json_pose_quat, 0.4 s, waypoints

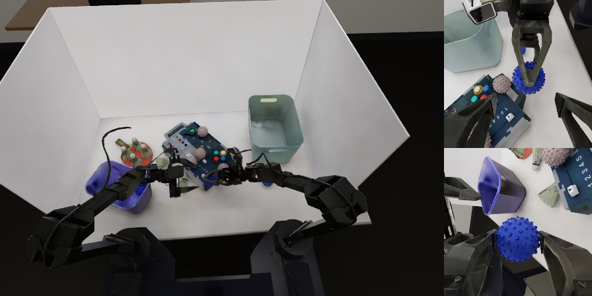R 227 0 212, 15 85 -50, 24 -53 -82, 54. L 223 56 248, 16 -85 -50, -95 0 -31, 70. Camera -186 -22 1054, 55 -3 -83, -6 -100 0
{"right": {"position": [0.227, 0.000, 0.212], "rotation": [0.482, -0.864, -0.068, -0.126], "gripper": 0.054}, "left": {"position": [0.223, 0.056, 0.248], "rotation": [0.244, 0.557, -0.663, 0.436], "gripper": 0.070}}

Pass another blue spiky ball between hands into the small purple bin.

{"right": {"rotation": [0.483, -0.864, -0.068, -0.127], "gripper": 0.036}, "left": {"position": [0.226, 0.003, 0.213], "rotation": [0.254, 0.558, -0.663, 0.429]}}
